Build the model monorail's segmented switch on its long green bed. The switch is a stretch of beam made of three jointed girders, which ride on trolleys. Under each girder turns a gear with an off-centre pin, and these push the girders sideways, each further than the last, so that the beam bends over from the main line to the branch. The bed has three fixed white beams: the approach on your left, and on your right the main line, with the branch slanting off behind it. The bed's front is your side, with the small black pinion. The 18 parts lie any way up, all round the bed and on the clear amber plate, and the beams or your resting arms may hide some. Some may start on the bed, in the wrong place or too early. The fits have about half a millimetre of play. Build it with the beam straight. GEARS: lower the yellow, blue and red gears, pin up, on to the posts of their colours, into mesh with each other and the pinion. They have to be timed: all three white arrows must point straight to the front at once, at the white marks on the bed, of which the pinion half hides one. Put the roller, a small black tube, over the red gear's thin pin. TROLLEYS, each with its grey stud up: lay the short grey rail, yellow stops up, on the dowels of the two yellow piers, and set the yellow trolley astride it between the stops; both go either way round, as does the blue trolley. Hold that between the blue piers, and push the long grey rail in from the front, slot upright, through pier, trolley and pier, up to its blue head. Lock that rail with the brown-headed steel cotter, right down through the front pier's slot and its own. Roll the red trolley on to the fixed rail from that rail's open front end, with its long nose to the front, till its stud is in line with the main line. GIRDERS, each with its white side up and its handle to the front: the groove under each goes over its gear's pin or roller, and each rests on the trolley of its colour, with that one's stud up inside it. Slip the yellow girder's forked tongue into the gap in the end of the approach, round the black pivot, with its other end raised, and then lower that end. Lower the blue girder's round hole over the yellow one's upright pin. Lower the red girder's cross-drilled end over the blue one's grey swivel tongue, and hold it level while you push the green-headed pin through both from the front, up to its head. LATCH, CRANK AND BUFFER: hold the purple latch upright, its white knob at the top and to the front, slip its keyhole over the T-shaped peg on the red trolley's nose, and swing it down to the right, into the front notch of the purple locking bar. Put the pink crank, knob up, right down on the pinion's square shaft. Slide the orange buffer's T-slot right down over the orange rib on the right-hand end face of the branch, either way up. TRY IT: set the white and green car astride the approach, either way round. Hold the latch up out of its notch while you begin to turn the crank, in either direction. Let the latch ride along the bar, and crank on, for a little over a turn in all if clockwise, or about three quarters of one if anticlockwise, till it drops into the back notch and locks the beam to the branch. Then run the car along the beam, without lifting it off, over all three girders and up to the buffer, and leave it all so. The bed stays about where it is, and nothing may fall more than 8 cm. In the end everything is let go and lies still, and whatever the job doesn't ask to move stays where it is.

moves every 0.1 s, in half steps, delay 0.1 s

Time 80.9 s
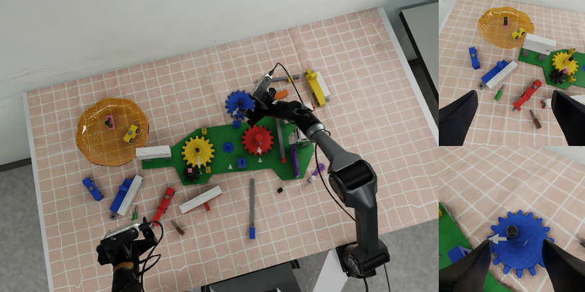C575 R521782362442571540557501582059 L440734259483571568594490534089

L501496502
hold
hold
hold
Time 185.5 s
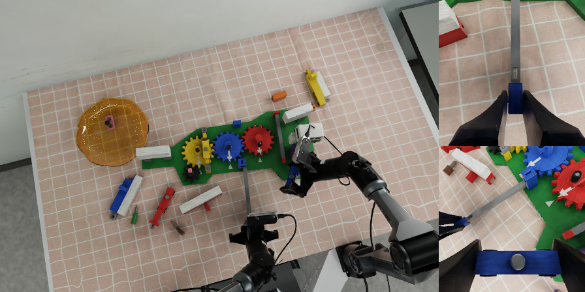C575 R550766295441581499538528588083 L523784264496586551600501507017

L491502489498494499490
L491502489498494499490
L491502489498494499490
L490504491498494499490
L491504494
L495504495
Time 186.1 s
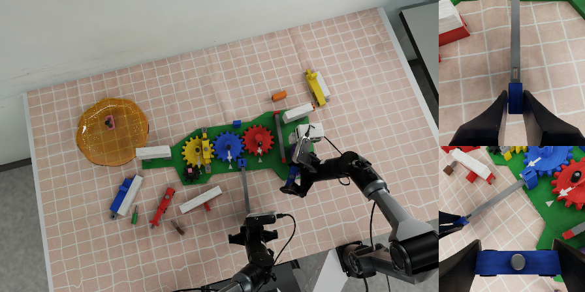C575 R550766295441581499538528588083 L522784263495586550600500509017

L499502498
L499500498
hold
hold
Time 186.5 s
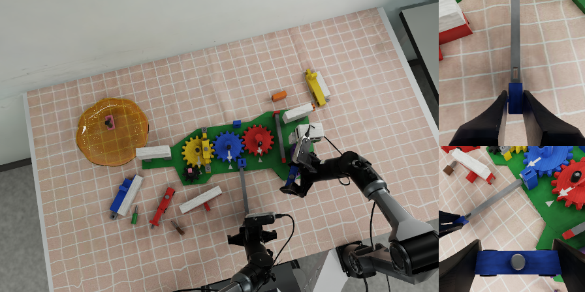C575 R550766295441581499538528588083 L522785263495587550599500510017

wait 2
L504500499
L509500498499502502490
L508500500
L508500502
L506500508
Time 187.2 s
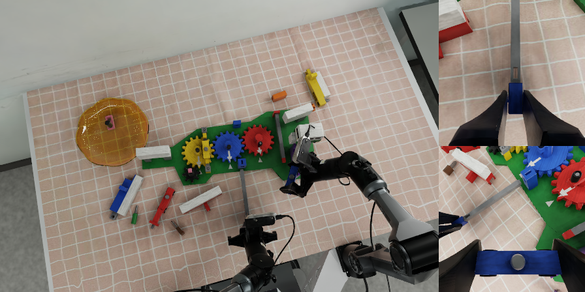C575 R550766295441581499538528588083 L522784262494587550599501511017

L503500511
L503500511
L504500509
L504502507
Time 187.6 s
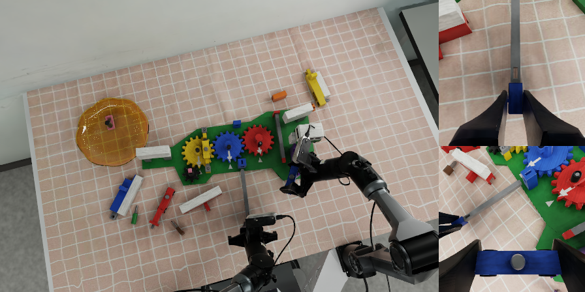C575 R550766295441581499538528588083 L522784262494587550600501510017

L504502507
L504502509
L504502509
L502502507
L503502505
hold
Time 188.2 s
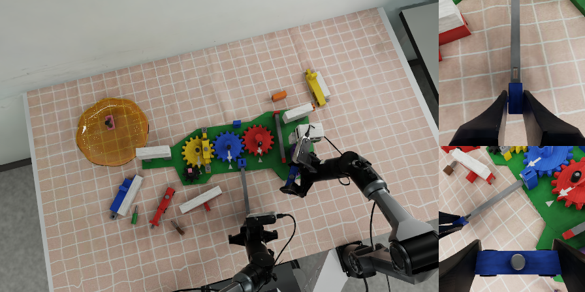C575 R550766295441581499538528588083 L522784263494587550600501510017

hold
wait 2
L501500502
L501500504501500498490
L501500504
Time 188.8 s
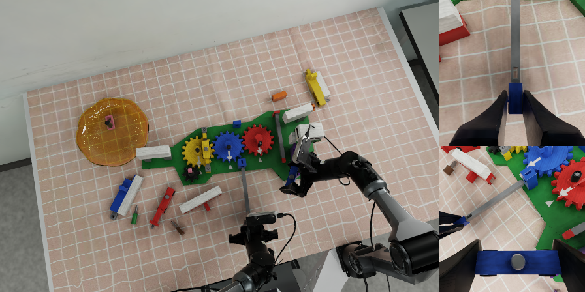C575 R550766295441581499538528588083 L522785264494587550600501510017

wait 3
L498498501
L497496503
L497498503
L497498503
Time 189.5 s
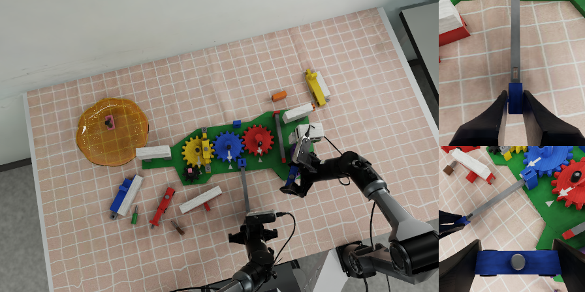C575 R550766295441581499538528588083 L522785264495587550600501510017

L499496504
L498496506
L498498506
L500498506
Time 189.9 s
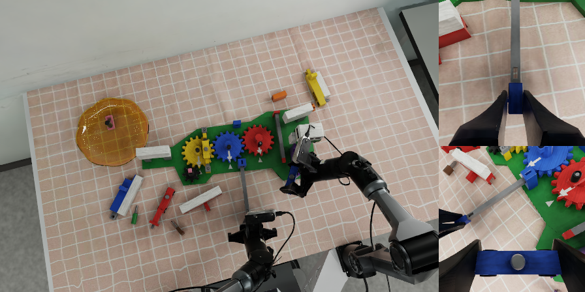C575 R550766295441581499538528588083 L522785265494587549600501510017

L501498504
L501498502
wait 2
L500498506
L501500513
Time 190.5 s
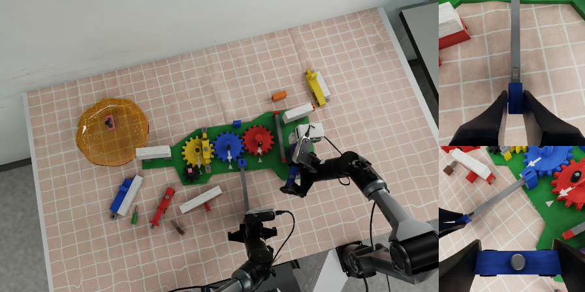C575 R550766295441581499538528588083 L522784265495587550600500510017

L500502515
L500502515
L498500516
L498500514
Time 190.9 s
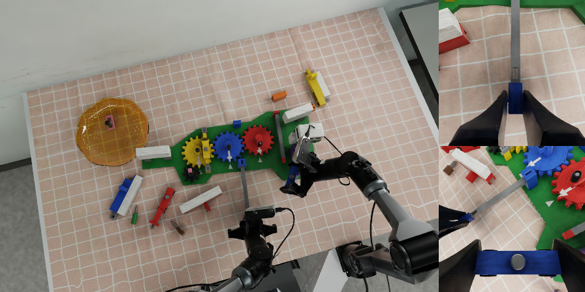C575 R550766295441581499538528588083 L522784268495587550600500510017

L499500510
L501500504
hold
hold
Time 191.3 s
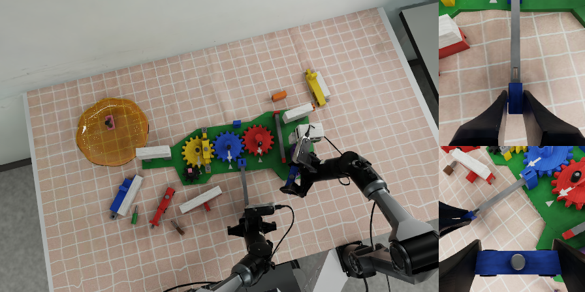C575 R550766295441581499538528588083 L522784269495586550600501510017

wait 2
R487482517504494501490
R472462534506488502490
R448446561511480505490
R432442575512472508490
R412460588516466509490
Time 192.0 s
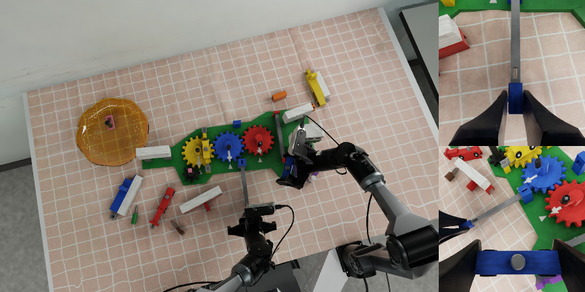C575 R544759304439579500529523593083 L522784269495587550600501510017

R397478597522462512490
R390504592525460513490
R386520585525460515490
R397538565522466518490
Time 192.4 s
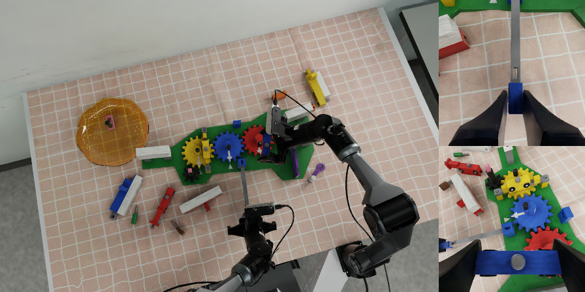C575 R529759319436577497511512599083 L522784269495587550600501510017

R408552548518472517490
R431558531515480514490
R449558528513486514490
R469548523510494509490
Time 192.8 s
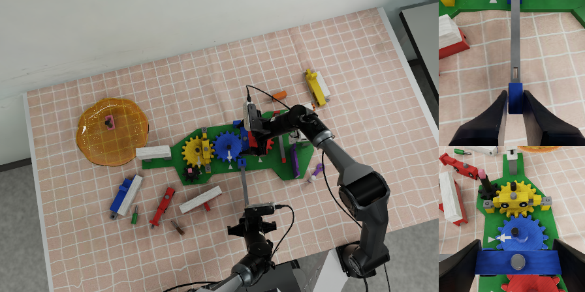C575 R515769326431572492493505600083 L522784269495587550600501510017

R483540518507498506490
R491520512505500505490
R494508509
R495502503
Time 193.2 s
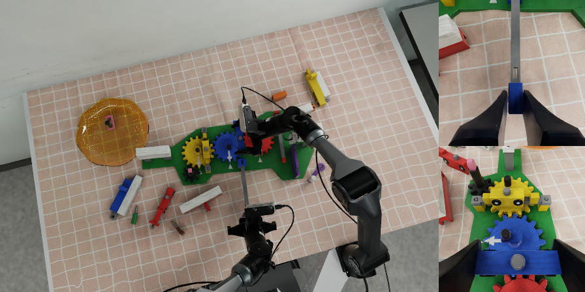C575 R513776328429570493491500600083 L522784269495587550600501510017

R497500503
hold
hold
hold
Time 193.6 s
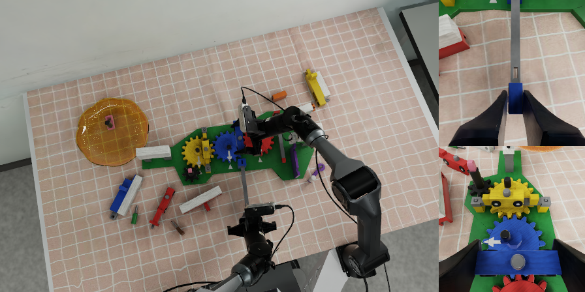C575 R512775328429570493491500600083 L522784269495587550600501510017

hold
hold
hold
hold
R503506503500502500509
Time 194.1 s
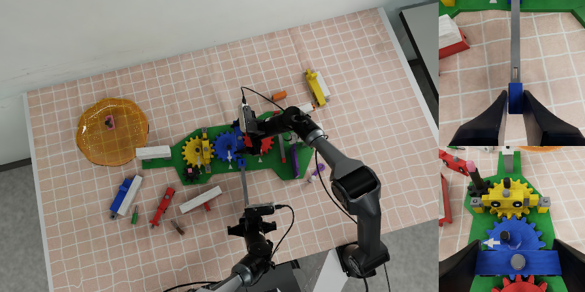C575 R512776328428569493491500600083 L522784269495587550600501510017

R505514505
R505520505
R505526503
R506518502
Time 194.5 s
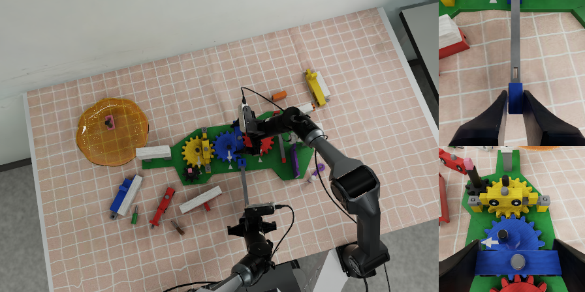C575 R512778329428569494491500600083 L522784269495587550600501510017

R504516501
R504516501
R504516501
R504518501
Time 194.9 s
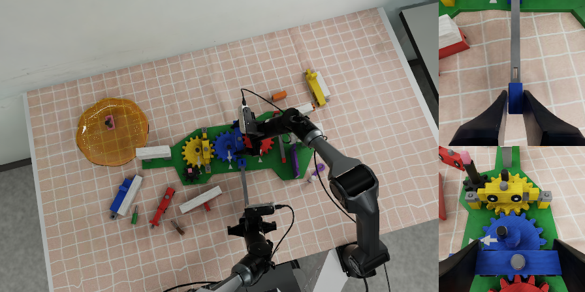C575 R512780329428569494492500600083 L522784269495587550600501510017

R504518501
R502516501
R504510501
R504506501
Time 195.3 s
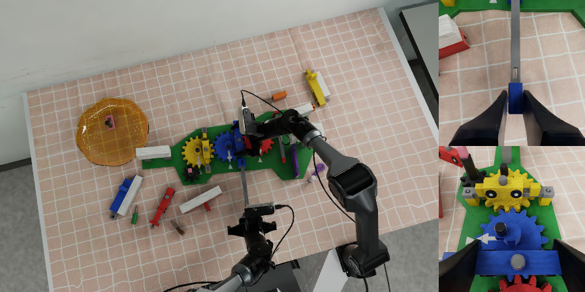C575 R512783329428569494492500600083 L522784269495587550600501510017

R502502499
R504502499
R504502499
hold
hold
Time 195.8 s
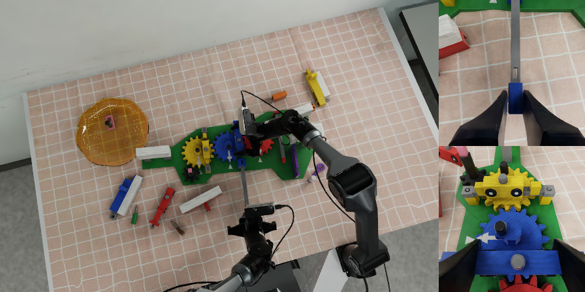C575 R512783329428569494492500600083 L522784269495587550600501510017

hold
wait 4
L500500506
L499500512
L498500514
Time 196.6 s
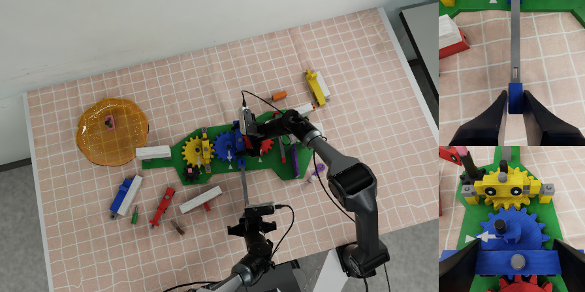C575 R513783329428569494492500600083 L522784270495587550600501510017

L498500516
L497500518
L500500516
L498500514
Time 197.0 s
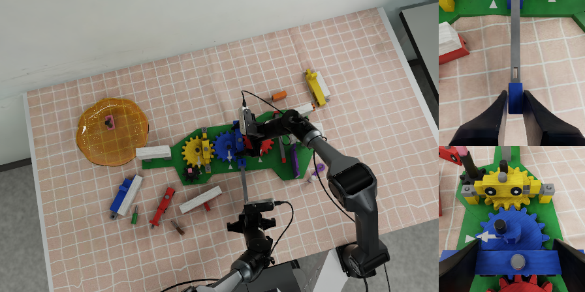C575 R513783329428569494492500600083 L521784272495587550600501510017

L499500512
L499500512
L499502512
L499500512
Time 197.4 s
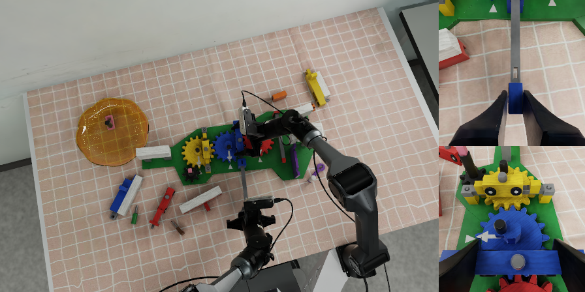C575 R513783329428569494492500600083 L521784274494587550600501509017

L499500512
L498500514
L498500516
L498500516
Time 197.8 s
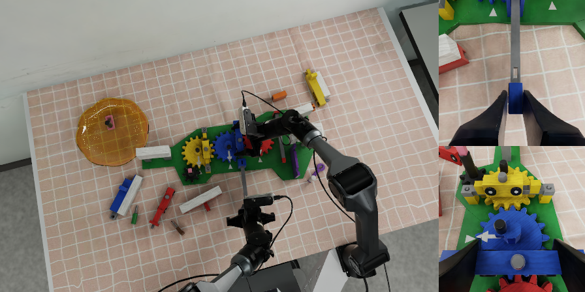C575 R513783329428569494492500600083 L521784276494587550600501510017

L498500516
L497500518
L498500516
L498500516
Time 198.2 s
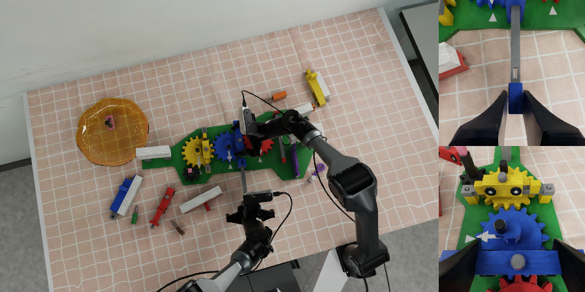C575 R513783329428569494492500600083 L520784279494587550600501509017

L497500518
L497500518
L497500518
L497500518
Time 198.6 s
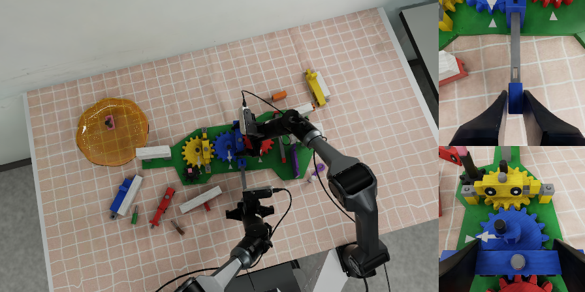C575 R513783329428569494492500600083 L520784281494587550600501509017

L498500516
L498500516
L497500518
L498500516
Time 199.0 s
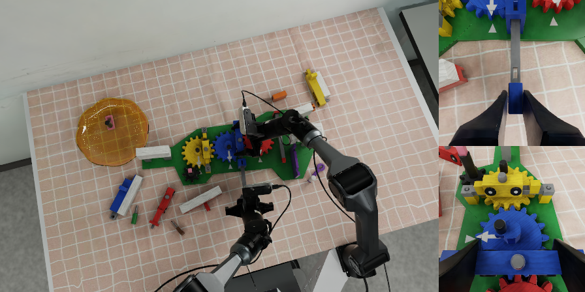C575 R513783329428569494492500600083 L520784284494587550600501510017

L498500516
L497500518
L498500516
L497500518
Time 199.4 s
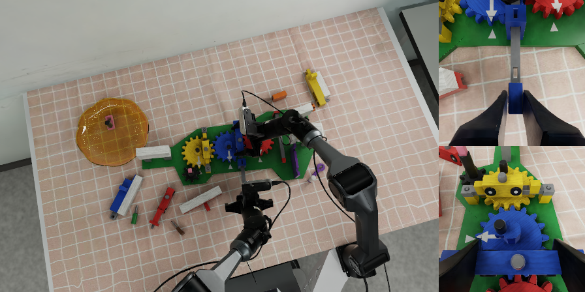C575 R513783329428569494492500600083 L520784287494587550600501510017

L497500518
L498500516
L498500516
L497500518
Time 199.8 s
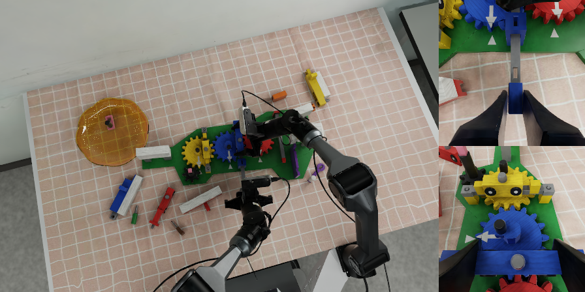C575 R513783329428569494492500600083 L519784290494587549600501509017

L497500518
L497500518
L497500518
L498500516
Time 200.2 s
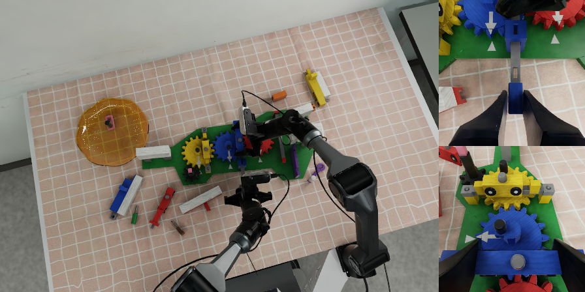C575 R513783329428569494492500600083 L519784292494587549600501509017

L498500516
L497500518
L498500516
L498500516
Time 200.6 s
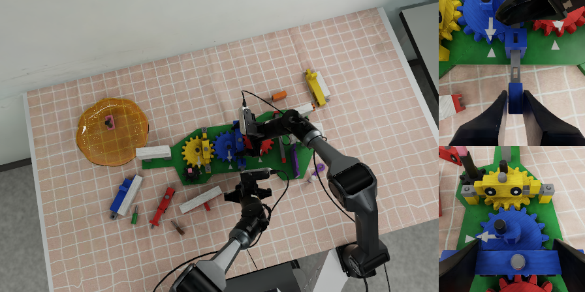C575 R513783329428569494492500600083 L519784295494587549600501510017

L497500518
L498500516502498501490
L498500516
L497500518
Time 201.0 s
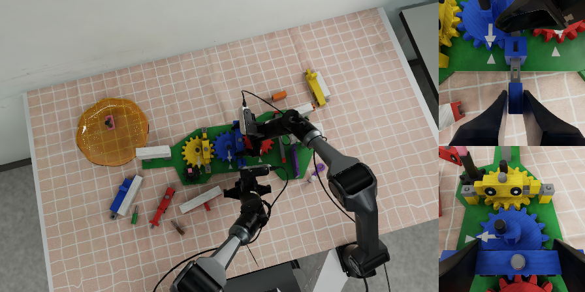C575 R513783329428569494492500600083 L519784297494587550599501510017

L497500518
L497500518
L496500515
L496498514
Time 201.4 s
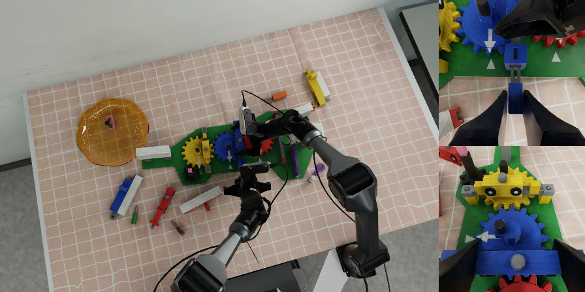C575 R513783329428569494492500600083 L519784300494586550599501510017

L496500514
L498500516
L497498518
L497498518
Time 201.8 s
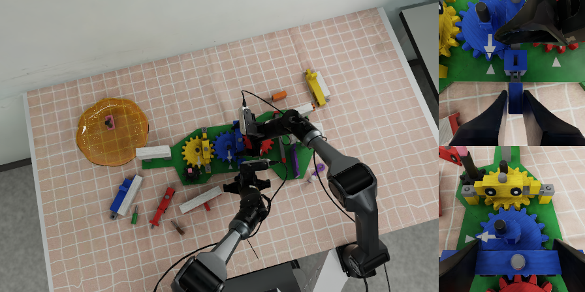C575 R513783329428569494492500600083 L518784302494586550599501510017

L498500516
L498500514
L497500512
L497500512
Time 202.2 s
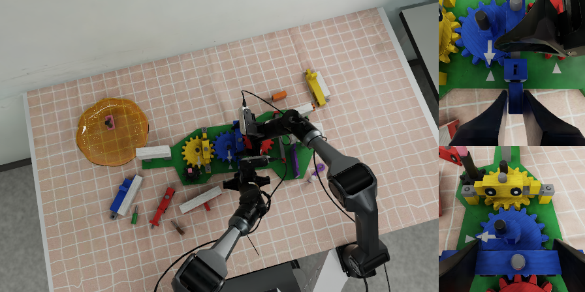C575 R513783329428569494492500600083 L518784304494586550599501510017

L498500508
L498500506
L498500506
L498500506
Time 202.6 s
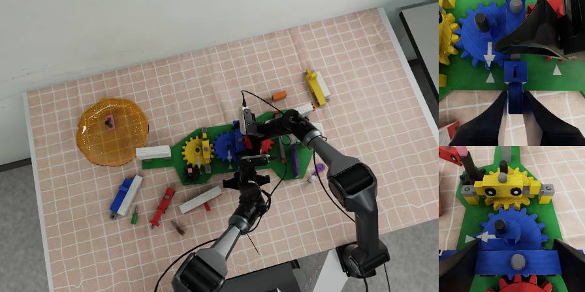C575 R513783329428569494492500600083 L518784305494587550599501510017

L498500506
L498500506
L498500506
L498500506
R500500500499500502514 L498500506
R500500500499500502509 L498500506
L498500506
L498500506
